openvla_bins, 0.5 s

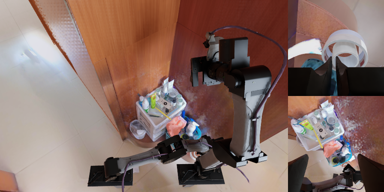R 229 -76 638, -13 -27 95, 98 -16 9, 87. L 372 368 1077, 26 51 82, -51 79 -33, 6. Camera 1160, -2 -57 -82

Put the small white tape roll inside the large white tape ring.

128 128 128 128 128 128 255 125 135 136 128 128 128 0
